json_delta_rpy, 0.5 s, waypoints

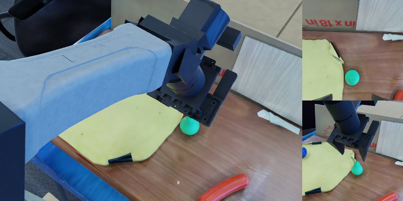R 310 -9 101, 51 1 -86, 5 -100 2, 74. Camera 0 -162 591, 48 36 -80, 61 -80 0

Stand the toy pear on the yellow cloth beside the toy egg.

{"arm": {"position": {"x": -11.0, "y": -3.7, "z": -14.6}, "rotation": {"roll": 0.9, "pitch": 2.4, "yaw": 0.5}}}
